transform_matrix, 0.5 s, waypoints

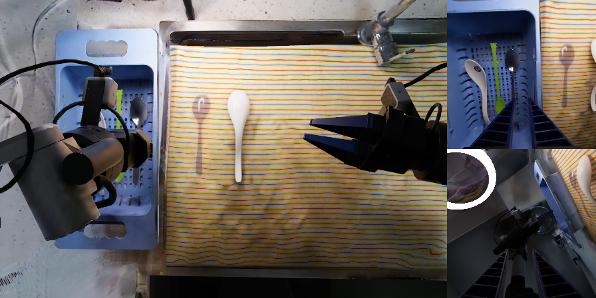R 348 -93 190, 26 97 0, -48 13 -87, 36. L 342 201 85, 26 -9 -96, -4 -100 8, 22. Camera 296 2 870, 4 5 -100, 0 -100 -5
right matrix: 0.839 -0.479 0.257 0.348 -0.224 0.127 0.966 -0.093 -0.496 -0.868 -0.001 0.190; gripper: 0.036
left matrix: 0.964 -0.040 0.263 0.342 -0.016 -0.996 -0.091 0.201 0.266 0.084 -0.960 0.085; gripper: 0.022

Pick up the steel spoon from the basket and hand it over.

right matrix: 0.839 -0.480 0.258 0.348 -0.224 0.128 0.966 -0.093 -0.497 -0.868 0.000 0.190; gripper: 0.038
left matrix: 0.972 -0.043 0.231 0.345 -0.014 -0.992 -0.128 0.216 0.235 0.121 -0.964 0.046; gripper: 0.021
